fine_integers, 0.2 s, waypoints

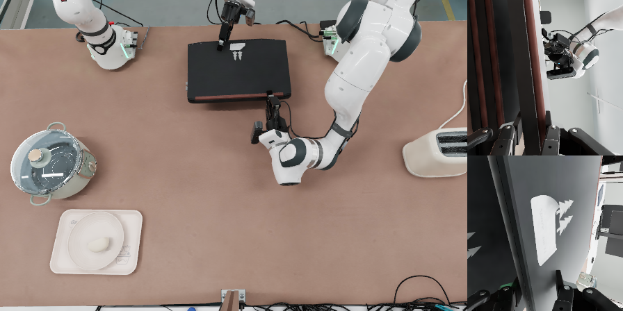R 56 -36 126, 81 -33 -49, 50 -4 86, 42. L 283 151 131, -99 -15 -3, -5 9 100, 30. Camera 854 30 1052, -34 -1 -94, 1 100 -2
5578,-3631,12645,16831,13219,6158,4235,28285,15132,13055,12381,-11665,-10120,3020

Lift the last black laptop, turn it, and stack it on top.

2669,-4416,11264,16142,12696,5412,623,24490,14243,12607,12599,-11862,-10164,0
